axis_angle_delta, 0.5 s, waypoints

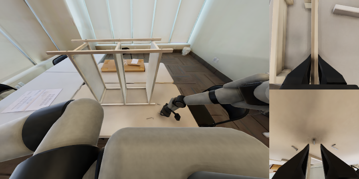R 389 -184 45, 17 21 -96, -80 60 0, 33. L 329 563 17, 50 10 -86, 20 -98 1, 16. Base. Camera 65 60 678, 70 1 -71, 0 -100 0

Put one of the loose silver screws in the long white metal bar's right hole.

right position: 0.0 0.1 -1.5; rotation: -0.13 0.42 0.90 0.4; gripper: 3.3
left position: 0.0 0.0 0.0; rotation: -0.24 -0.97 0.07 0.1; gripper: 0.0
